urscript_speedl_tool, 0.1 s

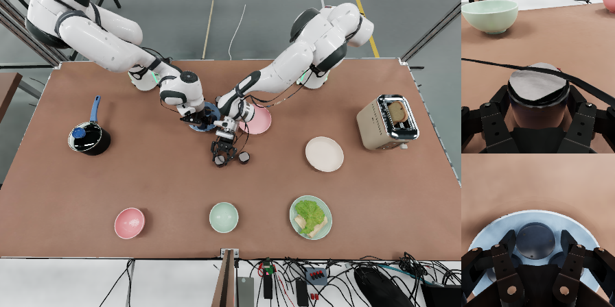R -187 920 499, -3 100 -9, -98 -2 20, 67. L -71 916 277, -30 36 -88, -95 1 32, 67. Camera 940, -1 94 33, 100 1 0

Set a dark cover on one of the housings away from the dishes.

speedl(in_tool([0.000, 0.000, 0.000, 0.00, 0.00, 0.00]), a=5) # right
rq_move(61) # right
speedl(in_tool([-0.009, 0.022, 0.000, -0.06, -0.09, -0.01]), a=5) # left
rq_move(62) # left
